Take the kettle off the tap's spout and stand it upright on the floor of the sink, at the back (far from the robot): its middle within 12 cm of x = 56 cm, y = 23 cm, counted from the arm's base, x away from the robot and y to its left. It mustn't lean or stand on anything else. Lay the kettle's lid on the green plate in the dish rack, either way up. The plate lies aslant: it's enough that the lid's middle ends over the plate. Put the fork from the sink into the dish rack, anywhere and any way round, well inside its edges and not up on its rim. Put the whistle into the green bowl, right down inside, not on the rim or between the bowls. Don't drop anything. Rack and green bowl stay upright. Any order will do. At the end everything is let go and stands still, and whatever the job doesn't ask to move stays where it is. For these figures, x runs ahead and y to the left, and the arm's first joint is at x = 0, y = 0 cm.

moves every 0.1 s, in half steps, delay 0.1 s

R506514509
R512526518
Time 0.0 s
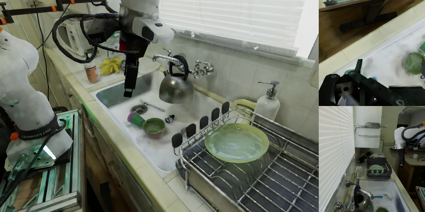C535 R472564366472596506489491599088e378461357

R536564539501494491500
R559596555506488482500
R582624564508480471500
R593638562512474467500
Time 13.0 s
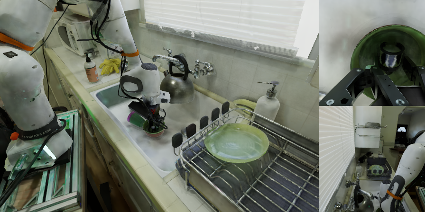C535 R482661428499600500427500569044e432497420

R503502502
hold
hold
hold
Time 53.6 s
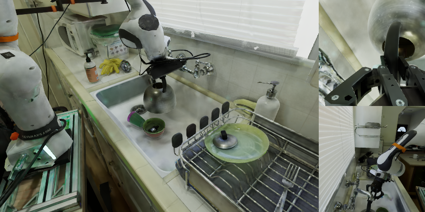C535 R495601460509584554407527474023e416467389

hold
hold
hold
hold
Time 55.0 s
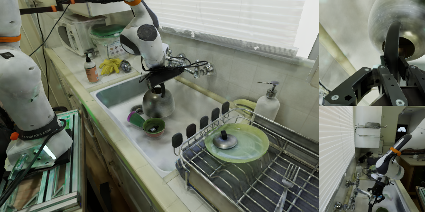C535 R494609459509583554407527474023e419470394

R522568514
R521554512
R519540511
R519530511
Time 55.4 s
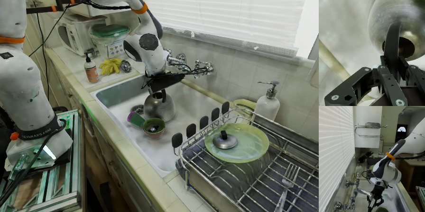C535 R495617459509584554407527474023e423474398

R517522510
R515520511
R513520509502500501527
R511520508502500501527
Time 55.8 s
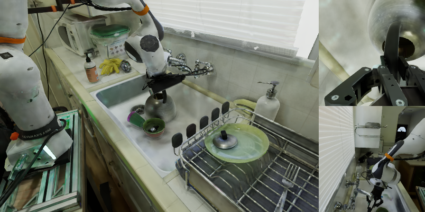C535 R495618460509584554407527474023e424475399

R511520508502500501527
R512522504499500502518
R507526497499500502508
R501528496
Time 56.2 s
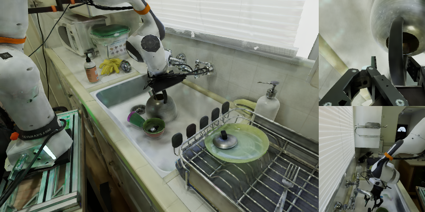C535 R497617461510583555407528475051e425475399

R498524496
R498514499
R499504502
R499496502
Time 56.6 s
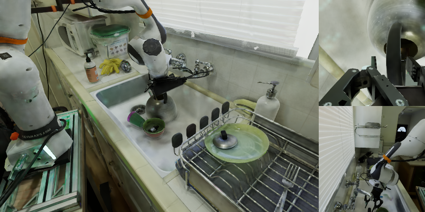C535 R497621461509583554407527474050e427477401

R500492500
R498494499
R500494497
R498494496
R498494496
R498494496
R498494496
R498494496
R498496496
R496498495
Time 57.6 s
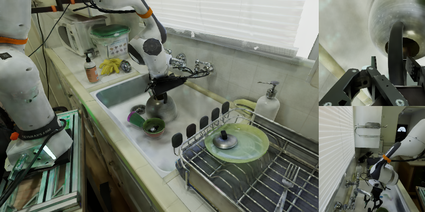C535 R497620461509583555407527474050e427477401

R496500495
R496500495
R498500496
hold
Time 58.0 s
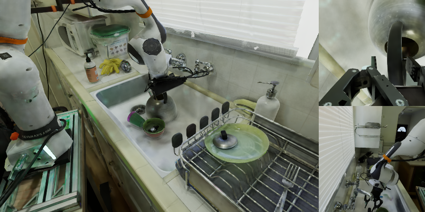C535 R497620461509583555407527474050e426477401

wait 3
R497486490
R493472483
R471448469
R450428459
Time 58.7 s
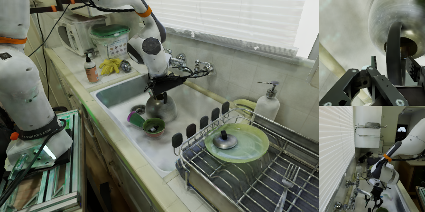C535 R496619460509583555407527474050e425475399

R444432465
R446442473
R459464485
R472484494
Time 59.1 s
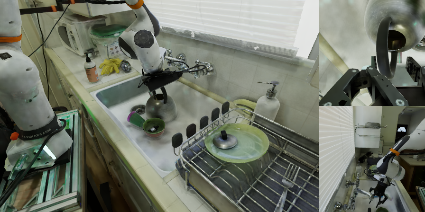C535 R491610455510582556408528474050e419469392

R483496500
R490502503495502504500
R495504504495502504500
R496502505
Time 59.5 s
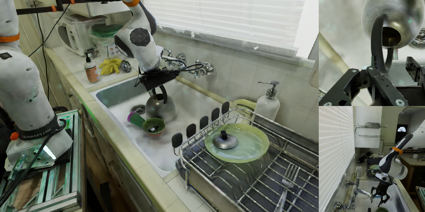C535 R489609454509582556408528474050e417468389

R496502505
R499502504
R500500503
hold
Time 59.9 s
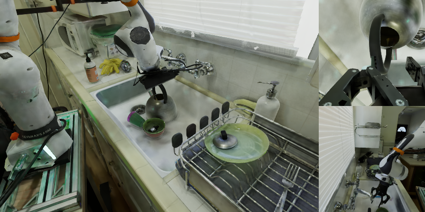C535 R488609454509583554407527474050e417468390

hold
hold
hold
hold
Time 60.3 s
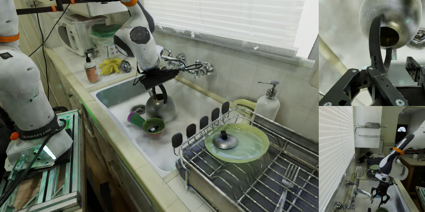C535 R488609454509584554407526474050e417468390

hold
hold
hold
hold
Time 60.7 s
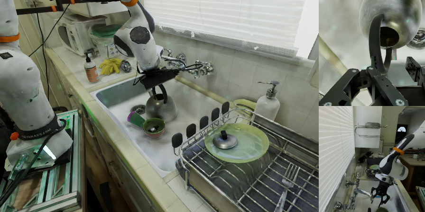C535 R488609454509584554407526474050e417468390

hold
hold
hold
hold
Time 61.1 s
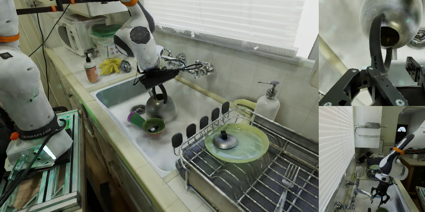C535 R488609455509584554407526474050e417468390

done
